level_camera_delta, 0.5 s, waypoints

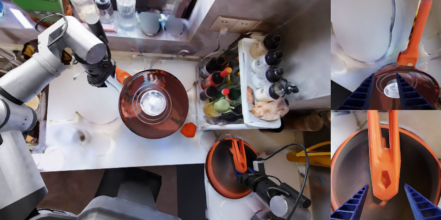R 549 825 -181, -2 93 37, 100 0 7, 73. L -106 734 218, 9 99 -7, 56 1 83, 46. Camera 910, 18 97 13, 98 -18 0

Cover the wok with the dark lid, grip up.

R500500500500500500427 L500500500500500500499
